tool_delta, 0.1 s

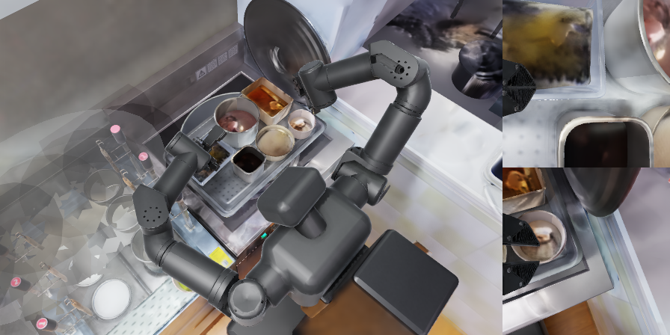R 237 1063 851, 22 95 24, 43 13 -89, 20. L -139 1223 697, 24 93 29, 74 2 -67, 1. Camera 1331, 0 87 49, 100 0 0

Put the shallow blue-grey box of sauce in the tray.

R500500500500500500501 L500502500499500500516
